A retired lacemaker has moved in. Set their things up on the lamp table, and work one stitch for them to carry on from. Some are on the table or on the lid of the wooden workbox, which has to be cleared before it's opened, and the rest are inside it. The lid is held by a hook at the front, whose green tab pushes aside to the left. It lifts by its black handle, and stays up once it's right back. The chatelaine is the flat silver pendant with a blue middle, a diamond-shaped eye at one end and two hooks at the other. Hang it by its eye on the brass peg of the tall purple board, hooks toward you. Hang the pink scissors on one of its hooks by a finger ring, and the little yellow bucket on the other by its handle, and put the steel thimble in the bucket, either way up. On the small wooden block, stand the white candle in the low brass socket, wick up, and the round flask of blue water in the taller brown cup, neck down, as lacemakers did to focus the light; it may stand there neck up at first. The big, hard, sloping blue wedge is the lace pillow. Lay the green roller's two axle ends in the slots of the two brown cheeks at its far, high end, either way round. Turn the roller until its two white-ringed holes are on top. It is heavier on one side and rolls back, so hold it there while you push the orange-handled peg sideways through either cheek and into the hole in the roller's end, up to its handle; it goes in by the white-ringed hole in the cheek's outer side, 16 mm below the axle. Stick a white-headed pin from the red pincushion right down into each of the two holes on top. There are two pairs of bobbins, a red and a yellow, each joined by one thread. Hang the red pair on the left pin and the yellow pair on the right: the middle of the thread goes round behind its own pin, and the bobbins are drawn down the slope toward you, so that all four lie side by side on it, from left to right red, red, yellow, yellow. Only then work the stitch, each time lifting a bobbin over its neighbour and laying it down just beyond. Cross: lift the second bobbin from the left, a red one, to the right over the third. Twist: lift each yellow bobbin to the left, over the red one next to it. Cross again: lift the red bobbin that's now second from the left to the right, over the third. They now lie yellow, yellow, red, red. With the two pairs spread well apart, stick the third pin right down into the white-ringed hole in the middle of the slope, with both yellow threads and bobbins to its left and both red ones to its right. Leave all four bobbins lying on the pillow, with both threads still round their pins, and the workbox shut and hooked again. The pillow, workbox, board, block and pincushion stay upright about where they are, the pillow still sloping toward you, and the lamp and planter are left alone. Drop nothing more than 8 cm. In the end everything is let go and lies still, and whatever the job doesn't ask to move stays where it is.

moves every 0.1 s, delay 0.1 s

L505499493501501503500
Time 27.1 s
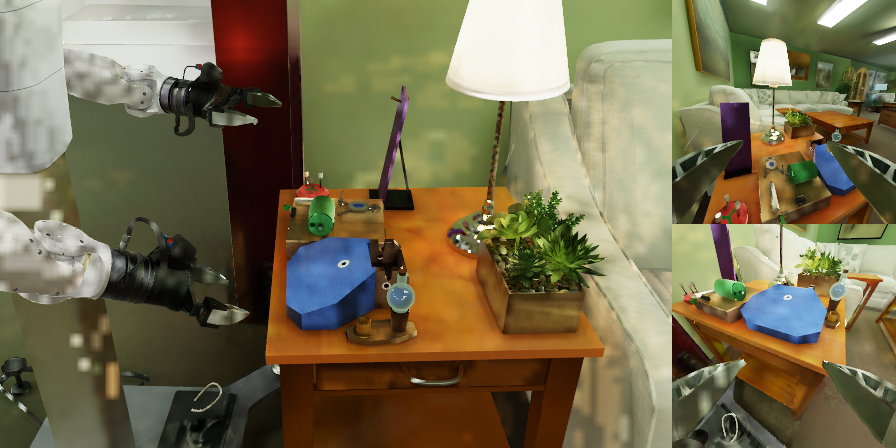C529 R462660468576550541547500412109e373567389 L470609560594504465466497406108e333573560

L510498485503501505500
L521494467505503509487
L530492454507504514487
L536485445508505515482
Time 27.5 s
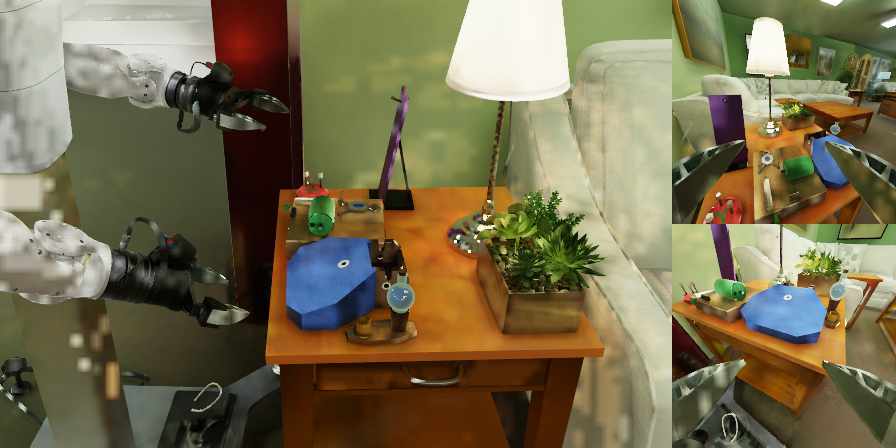C529 R462660468576550541547500412109e373567389 L476611552592518465465497406100e335574561

L538482442508505515488
L538482441508505514483
L539480441508505514489
L539484440508505512485
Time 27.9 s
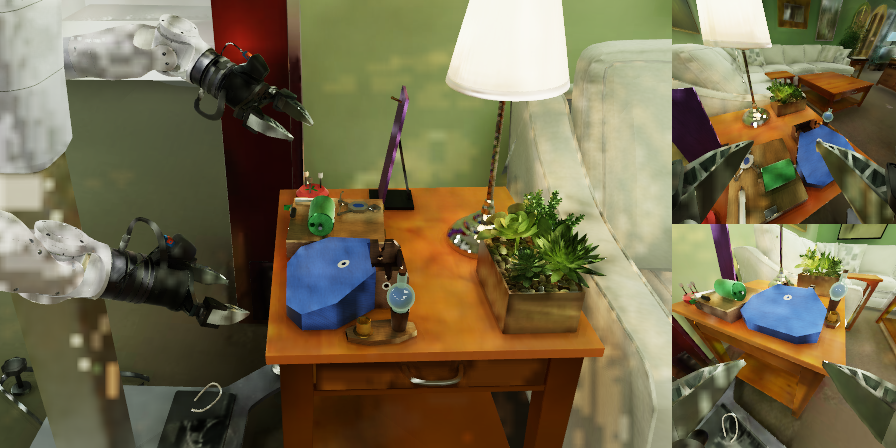C529 R462660468576550541547500412109e373567389 L490609531581546465461498408078e351583565

L541487439507505511490
L536502440504505508486
L522501462503503505491
L518510465505502507495e570477543
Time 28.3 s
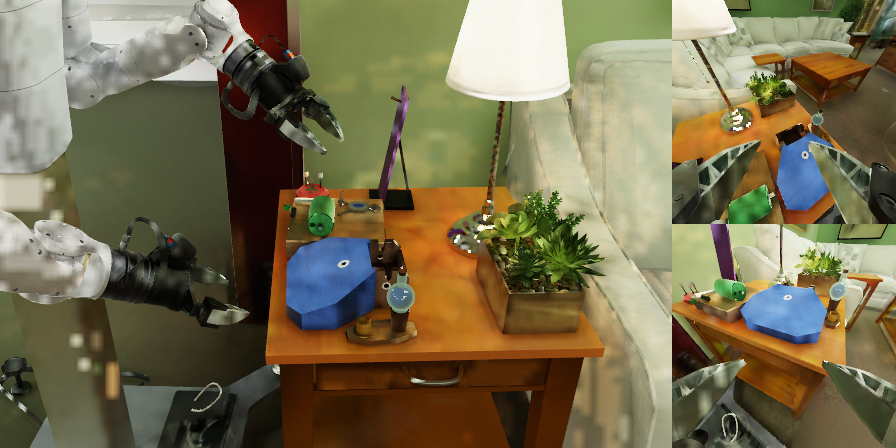C529 R462660468576550541547500412109e373567389 L504607509573558463456498410061e382590564

L523522460506501505493e565484516
L526534447505501503493e555493485
L523536444503502501490
L522534445501501501494
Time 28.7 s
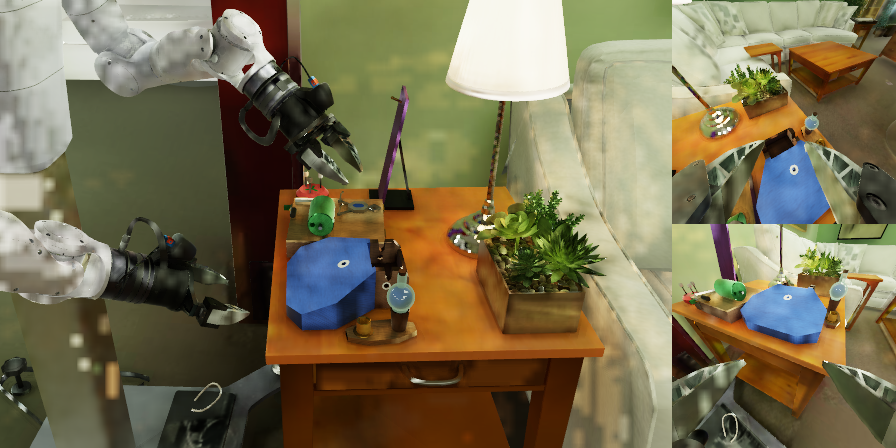C529 R462660468576550541547500412109e373567389 L513617492569563466456500410051e402586567

L522534448501501501491
L521533449500501501494
L518529458500500501493
L515524465
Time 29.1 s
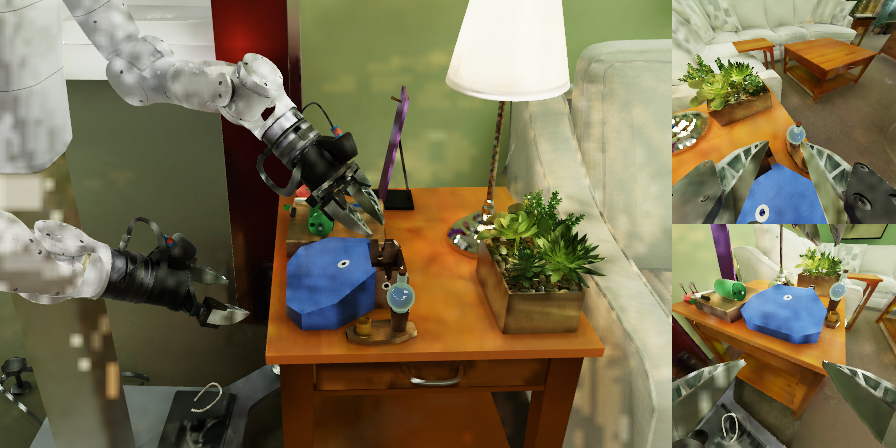C529 R462660468576550541547500412109e373567389 L522630472569564465455499411040e413586552

L510516477
L506510485e511494490
L503504494e507496497
L501500498
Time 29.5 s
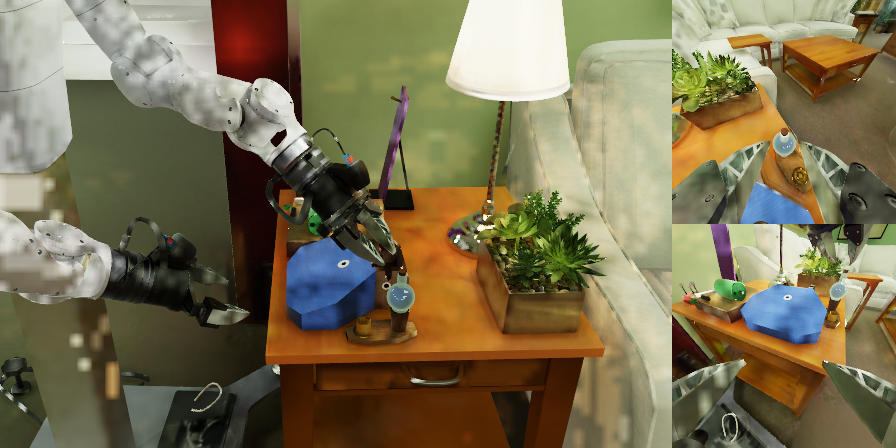C529 R462660468576550541547500412109e373567389 L525636464568564465456499410038e418583544

hold
hold
L506507496
L513514494
L516519493
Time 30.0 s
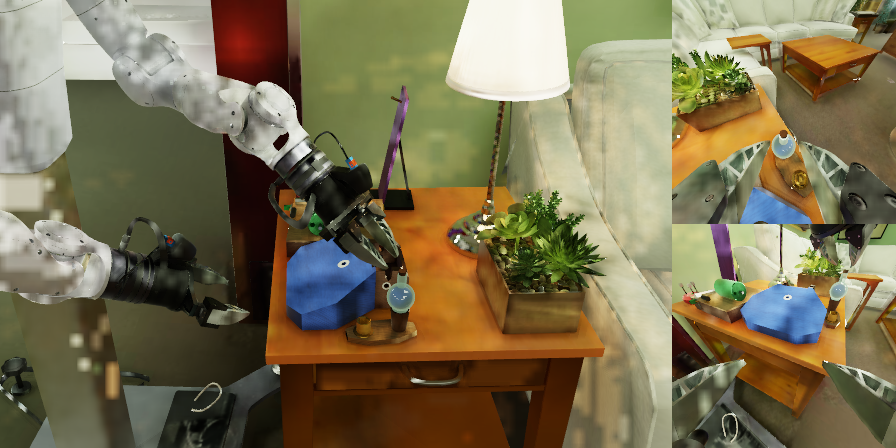C529 R462660468576550541547500412109e373567389 L527637463568564465455499411038e419582543

L518520493
L512514494
L506507498
L502502499501501500469
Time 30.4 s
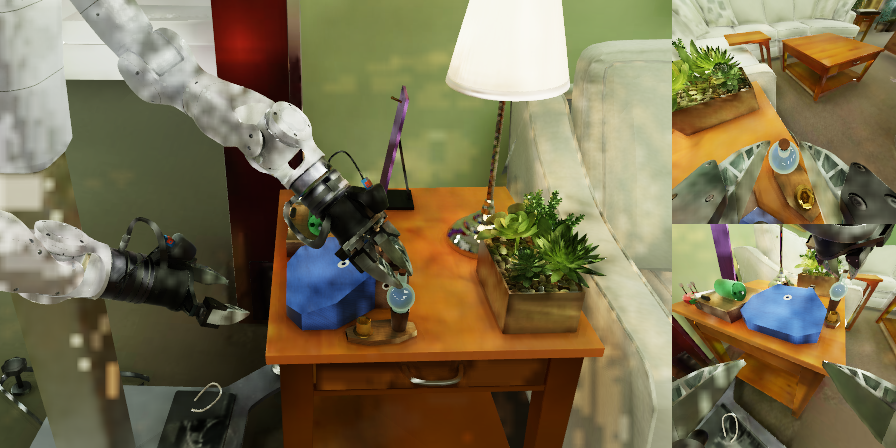C529 R462660468576550541547500412109e373567389 L532644460568564465456499410038e424579538

L501500499501501499469
L501499499500500499482
L500500499500500500492
L500500499500500500492
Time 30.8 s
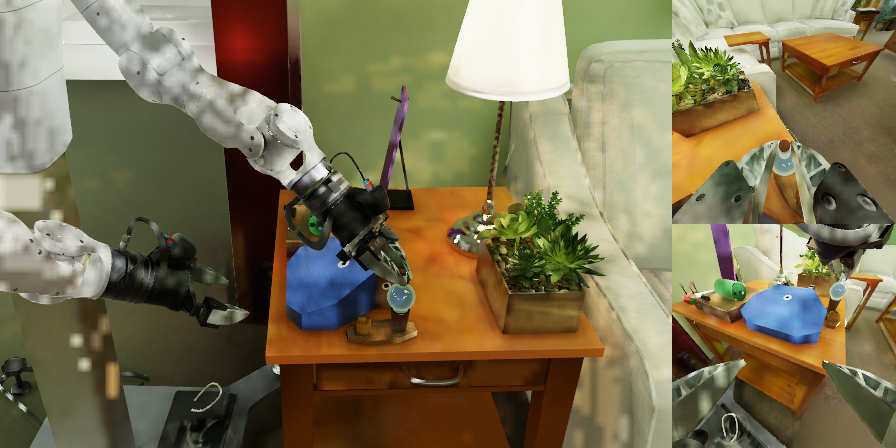C529 R462660468576550541547500412109e373567389 L533644460568564466455500411015e424579537

L500500499500500500492
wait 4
R506496500505502503500 L500493501499499501490
R512492499510504506500 L499486501497499501490
R528481498519508510491 L499483504488495505490
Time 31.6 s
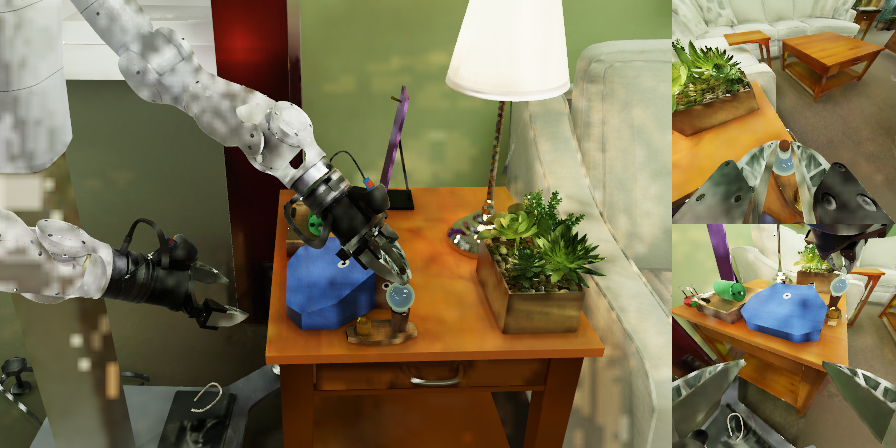C529 R463660468575551542545507411109e374567389 L532642460568565465455499411015e424579537

R539474497526512514491 L497486509481490510490
R547468496529514516489 L496487513475486514490
R547467496531514517493 L495486513471485516490
R548467495531514516489 L495488516471485516490
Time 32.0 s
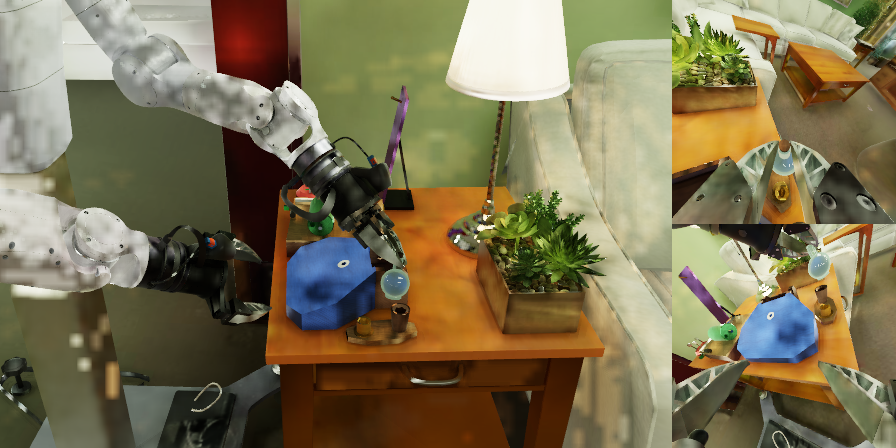C529 R476651468571551549522550416096e377566388 L530636461564563455471466411015e419582540

R548469494531514517493 L495490518471484516490
R547469495531514517489 L494493518470484516490
R548469495531515517493 L493493517470484516490
R546470495531515517489 L493496520470484516490
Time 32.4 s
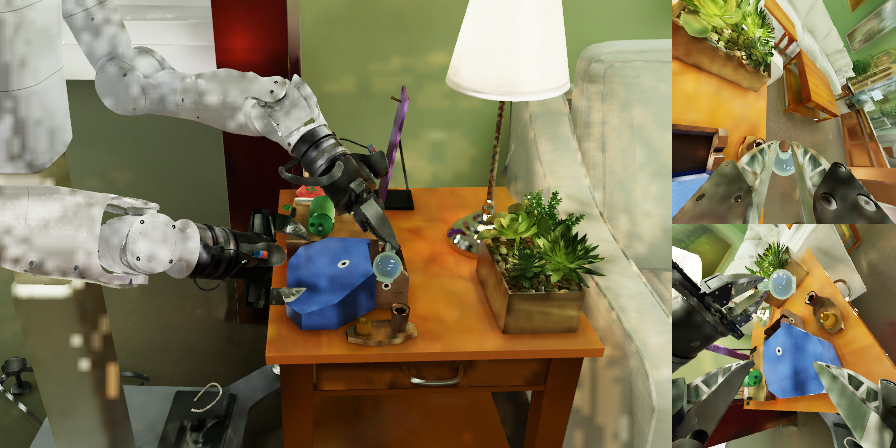C529 R493639467568545558488584447083e382568390 L528632467561555443501428431015e410587540

R545471496531514517493 L493497521470485516490
R539475496526512514492 L493499522471485516490
R534479496521510512495 L493499521472485516490e479504484
R522486497514507508500 L493499517477488513490
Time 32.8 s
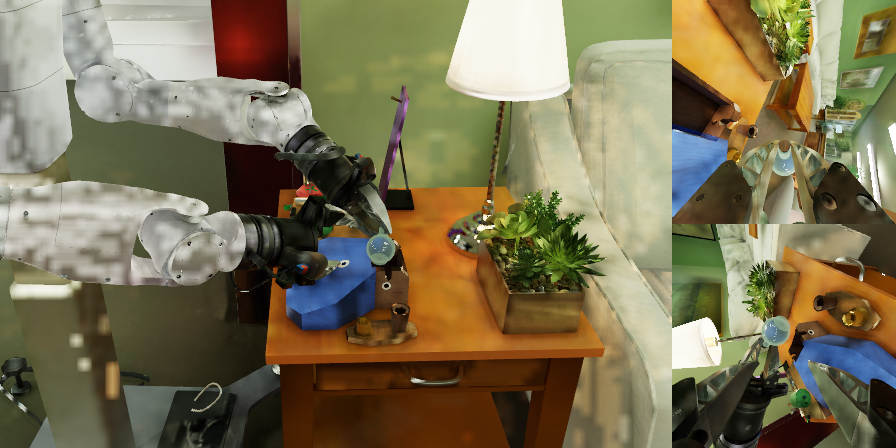C529 R509629466569537562460591489071e388573395 L525630474563543435531410470015e401590536

R515490498509505504500 L495500516481490510490
R507496499504502502500 L497499511488493506490
R503498499 L498500507493496504490
R502499499 L499498503496498502490e498502507
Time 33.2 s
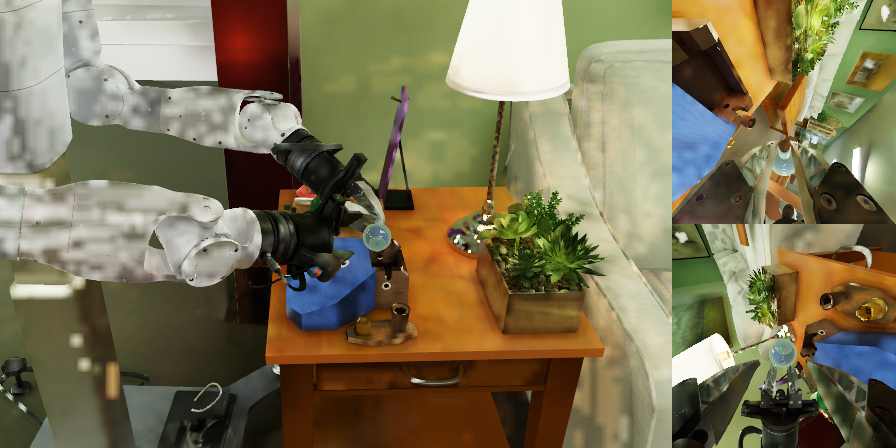C529 R514626466570535562455589501070e390575398 L523630479566536434545411496015e397590532

Le499502508
L499501501
hold
hold
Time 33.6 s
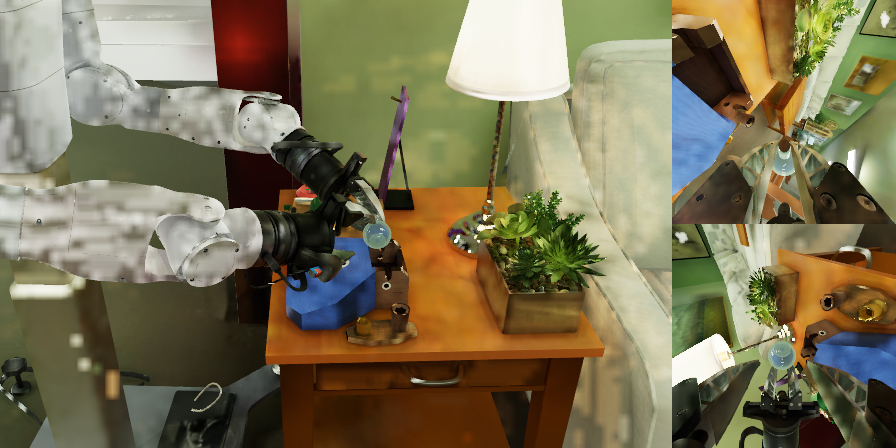C529 R514626466570535562455589501070e391575398 L523630479566535434546411499015e396591533

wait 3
R507502505
R514505510499500499500
R518508516
R519510518
R513506513
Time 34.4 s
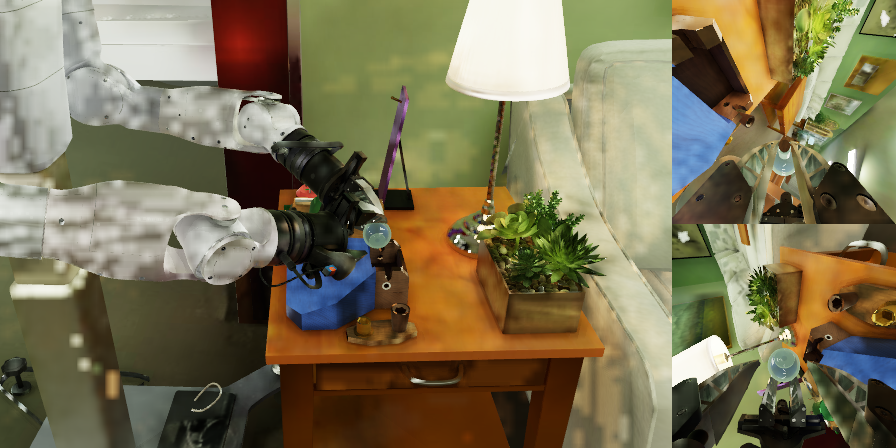C529 R520628469571535562455590500070e395578402 L523630479566535434546411499015e396591533

R506503507
R501502502500499500464
R500502502500499500464
R500501501500500500478
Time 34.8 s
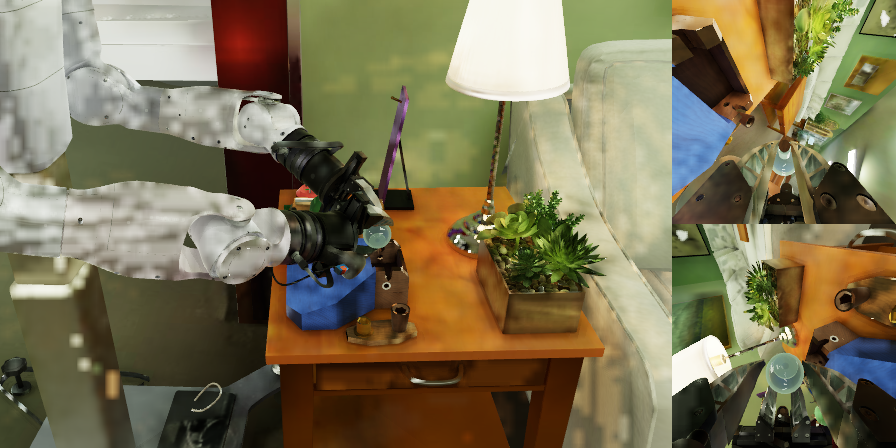C529 R523629472570535562455590501051e398579405 L523630479566535434546411499015e396591533

R500500500500500500489
R500500500500500500489
R500500500500500500489
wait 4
L499501499500500500518
L499501499500500500518
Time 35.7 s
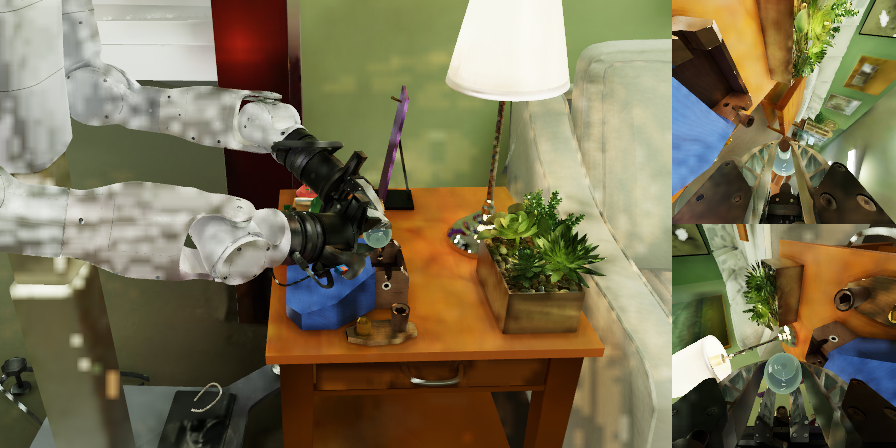C529 R523629472570535562455589501046e398579405 L523630479566535434546411499016e396591533

L500500500500500500514
hold
hold
hold
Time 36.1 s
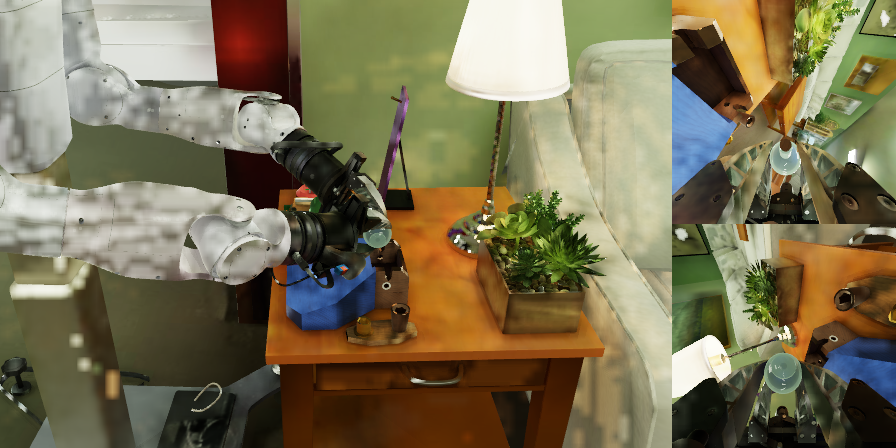C529 R522629472570535562455589500046e398579405 L523630479566535434546411499032e395591533

hold
L495498506501500500500
L490495512502501500500
L479496530508503499500
L472499545515505497500
R501501499495498498490 L471506555523508496500e478506545
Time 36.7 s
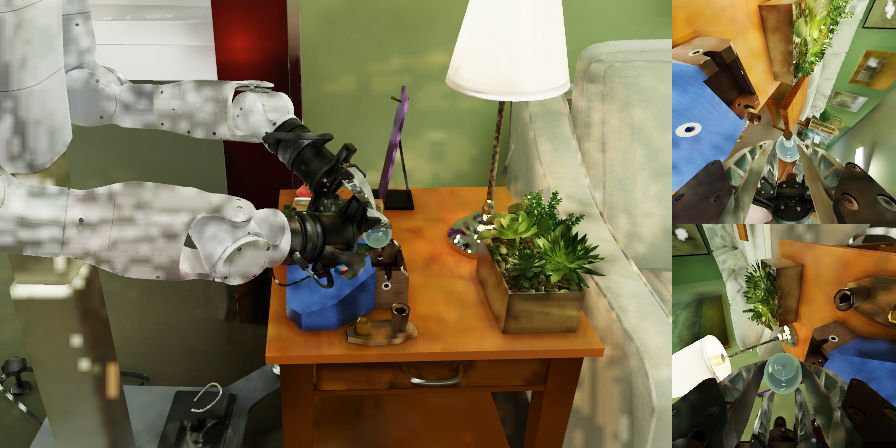C529 R522629472570535562455589500046e399579405 L517628486564540434545411490032e391592537

R502502498490496496490 L472511557528510495500e483502555
R505504496480492493490 L473515557531512495500
R507507494472489490490 L473518555532513495500
R509506492468487488490 L475518556533513495500e488488558
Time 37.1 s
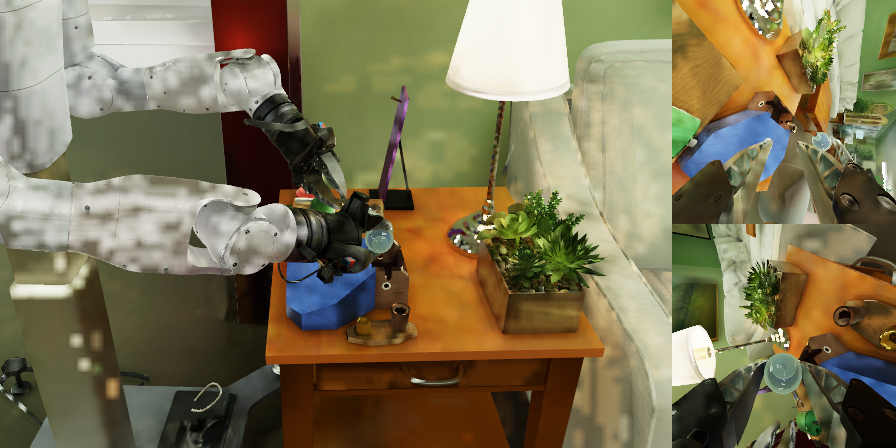C529 R524631470568543560463590477046e401576404 L506633509558560445535421450032e384592556

R508507492467486488490 L474518556533513495500e488482563
R508507493467486488490 L473518556533513495500
R508508494466486488490 L473518554532513496500
R508509494466486488490 L473518552531513496500e488471550
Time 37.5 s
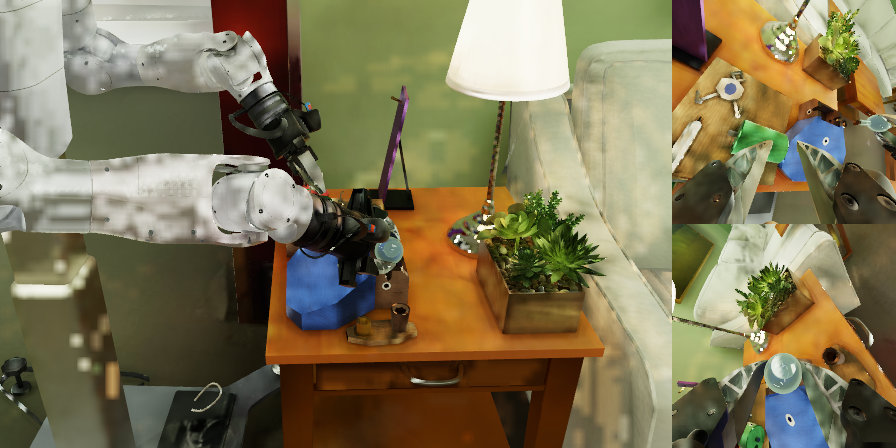C529 R527635466566557548488572432046e408571401 L496640533555577469518452414032e379586577

R508508494467485488490 L474517551530513496500e490467549
R507509494467486489490 L476516543526511497500
R506511495468487489490 L480513533520509498500
R504510499473488491490 L486509520513506499500
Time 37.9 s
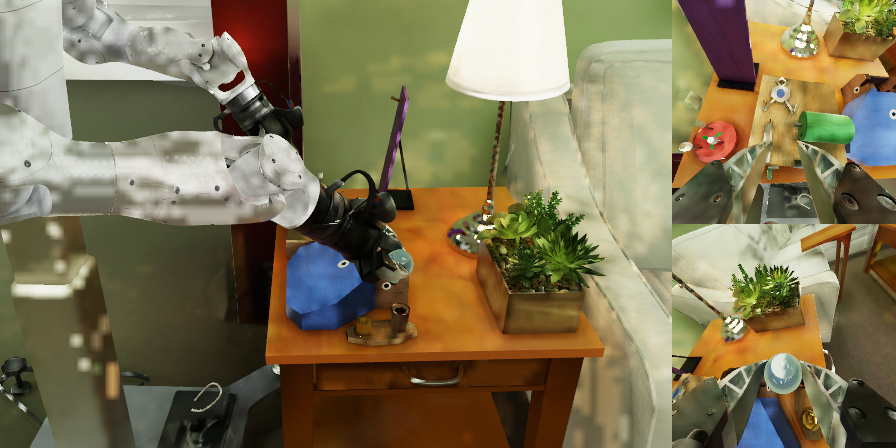C529 R531638462569565531513531406046e413568402 L488646553557582492501490401032e375575592

R503510500478490493490 L491506513508504499500
R502509500485493495490 L495503505504502500500e502491509
R500510501491496497490 L497502502e504493507
R500506501496498498490
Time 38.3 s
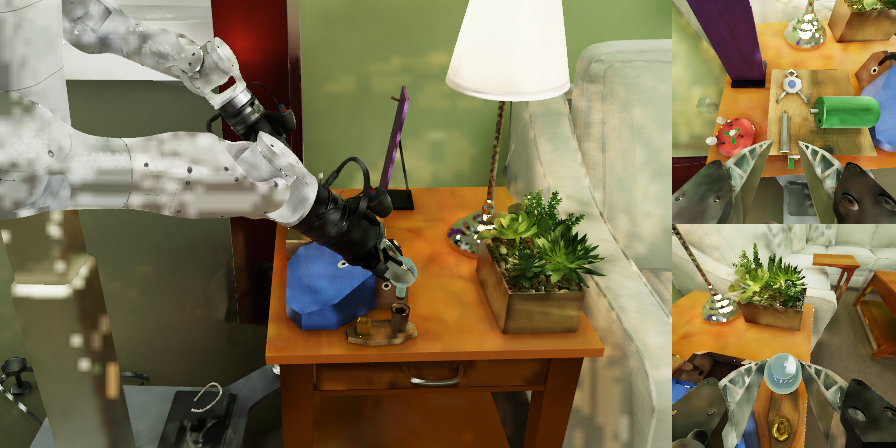C529 R532642461573565522527502404046e417567404 L484649558557582498497500400032e374571597

R500502501
hold
hold
hold
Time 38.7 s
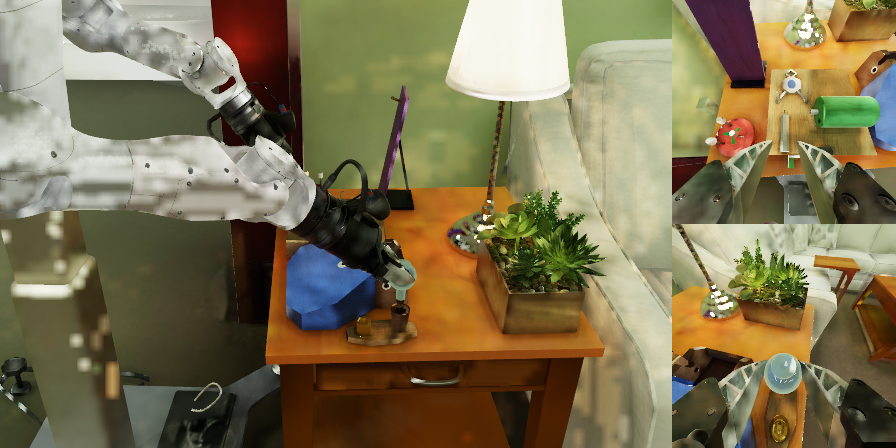C529 R532643461573565521528500404046e417567404 L484649558557582498497500400032e375571597

R500502499
R500504497500500501490
R500512497
R500517497
R499521499
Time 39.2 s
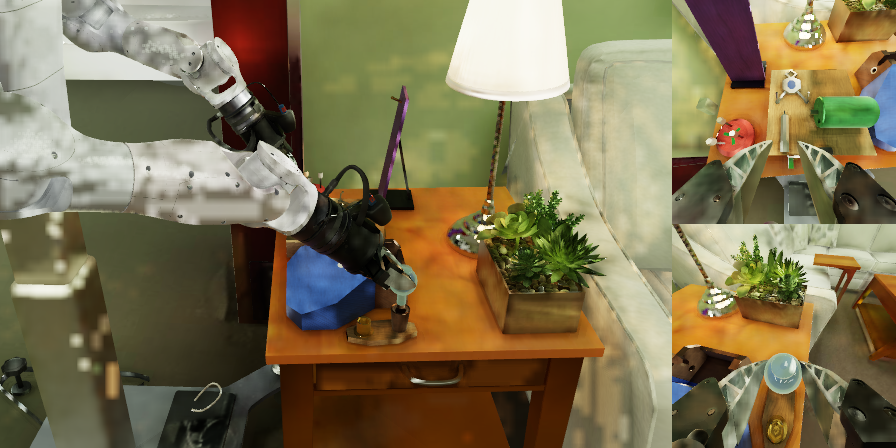C529 R533646460573565521528500404046e417567405 L484648558557582498497500400032e375571597

R498524500
R498518501
R496514500
R498505501
